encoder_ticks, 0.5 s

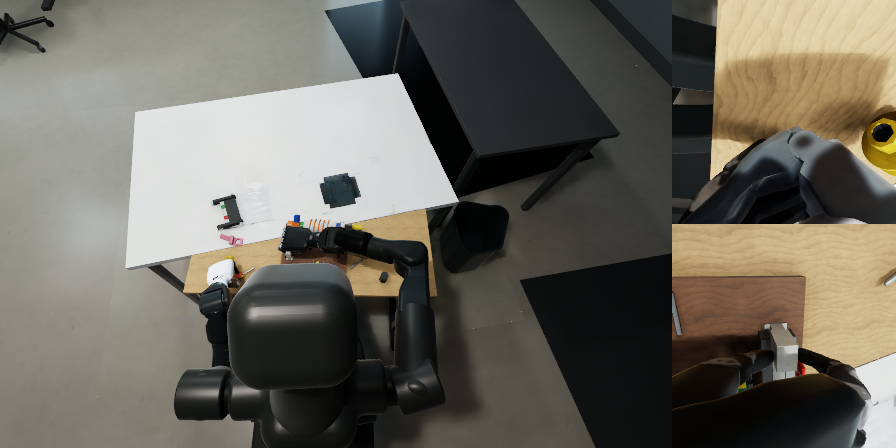R joints -70 -20 82 16 -29 -11 3, 439 93 60, -1 23 -97, 7 97 23, 16, tips -22 109 163, -23 146 180, -27 98 112, -46 102 113, -63 103 107. L joints -10 10 11 -32 85 10 -72, 370 269 13, 11 -50 -86, 97 25 -3, 21, tips 47 111 158, 49 157 162, 42 111 103, 62 113 95, 77 117 89. Camera -27 -37 1125, 47 -3 -88, -4 -100 2
1246,1816,2985,2234,1719,1918,2082,16,-22,109,163,-23,146,180,-27,98,112,-46,102,113,-63,103,107,1934,2161,2177,1683,3017,2157,1232,21,47,111,158,49,157,162,42,111,103,62,113,95,77,117,89

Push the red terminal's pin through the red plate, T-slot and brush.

1245,1815,2985,2233,1716,1924,2084,0,-22,108,163,-23,146,180,-27,98,112,-46,102,113,-63,103,107,1761,2405,1964,1865,2728,2245,1227,0,47,111,158,49,157,162,42,111,102,62,113,95,77,117,89
